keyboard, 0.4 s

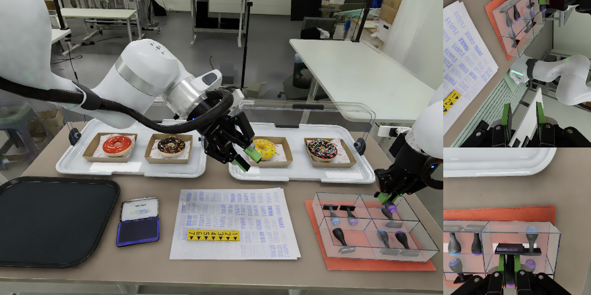R 432 489 415, -7 100 0, 100 7 -3, 13. L 74 370 411, 72 50 -48, 51 -85 -13, 37. Camera 573, 2 63 78, 100 -3 0

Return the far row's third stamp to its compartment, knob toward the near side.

R> f42 w1 k1 x13
